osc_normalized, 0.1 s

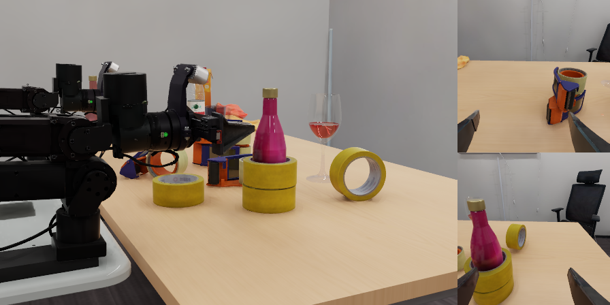R 249 -292 177, 100 7 1, 7 -100 -1, 88. L 251 305 170, 100 1 -5, 1 -100 0, 88. Camera -103 -1048 288, 41 89 -18, 91 -42 0

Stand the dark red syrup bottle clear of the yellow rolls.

[0.039, 0.055, 0.017, -0.007, 0.051, 0.038, -1.00, 0.000, 0.000, 0.000, 0.000, 0.000, 0.000, -1.00]
